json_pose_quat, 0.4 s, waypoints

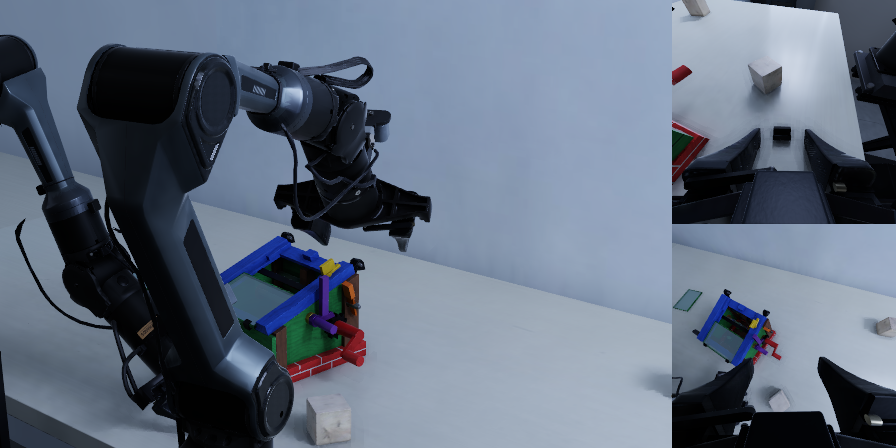R 297 -211 208, 62 26 -75, 38 -92 0, 85. L 164 -124 16, 17 -76 -63, -97 -23 1, 60. Camera -577 -894 577, 73 61 -31, 64 -77 0
{"right": {"position": [0.297, -0.211, 0.208], "rotation": [0.070, -0.916, -0.182, -0.350], "gripper": 0.085}, "left": {"position": [0.164, -0.124, 0.016], "rotation": [0.271, 0.709, -0.560, 0.332], "gripper": 0.060}}

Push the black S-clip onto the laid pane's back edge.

{"right": {"position": [0.296, -0.211, 0.208]}, "left": {"position": [0.165, -0.125, 0.015], "rotation": [0.268, 0.709, -0.561, 0.334], "gripper": 0.020}}
